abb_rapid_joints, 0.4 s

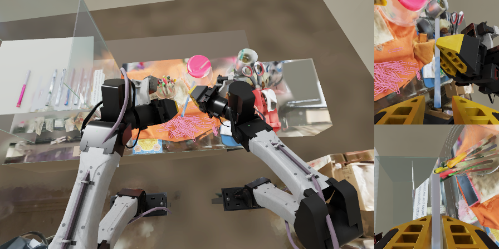R joints 18 70 38 13 -29 77, 331 -12 238, 63 73 -27, -12 -25 -96, 8. L joints -10 61 59 -41 39 -27, 264 57 274, 45 -71 -54, -22 -68 70, 25. Camera -9 23 798, 38 -2 -93, -7 -100 -1
T_ROB_R: MoveAbsJ [18.1,69.5,38.4,12.8,-29.2,76.5], vmax, fine, tool0;
T_ROB_R: g_MoveTo 8.1;
T_ROB_L: MoveAbsJ [-10.2,60.8,58.7,-41.4,38.7,-26.6], vmax, fine, tool0;
T_ROB_L: g_MoveTo 25.0;

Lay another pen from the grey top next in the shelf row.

T_ROB_R: MoveAbsJ [18.3,69.2,38.8,12.7,-28.9,76.7], vmax, fine, tool0;
T_ROB_R: g_MoveTo 0.0;
T_ROB_L: MoveAbsJ [-10.2,60.9,58.7,-41.3,38.9,-26.6], vmax, fine, tool0;
T_ROB_L: g_MoveTo 26.1;
